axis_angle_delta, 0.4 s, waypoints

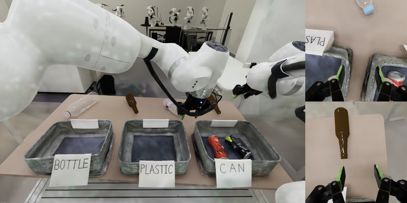R 522 -480 173, 49 -1 -87, -1 -100 0, 61. L 383 -174 141, 25 0 -97, 11 -99 3, 63. Camera -101 14 560, 82 -3 -57, -1 -100 3

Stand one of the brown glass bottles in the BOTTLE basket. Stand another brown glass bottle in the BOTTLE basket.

right position: 2.2 5.5 -6.5; rotation: 0.54 -0.83 -0.11 0.4; gripper: 6.2
left position: 6.3 9.5 -1.3; rotation: 0.20 -0.42 0.88 5.8; gripper: 6.3
